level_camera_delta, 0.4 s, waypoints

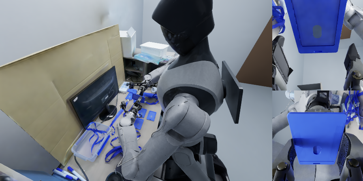R 14 648 750, -41 4 -91, -10 99 9, 63. L 33 654 704, 42 -4 91, 9 -99 -9, 79. Camera 856, 0 61 79, 100 0 0

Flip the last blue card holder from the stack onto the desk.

R500500499500500500495 L506498516499499497501
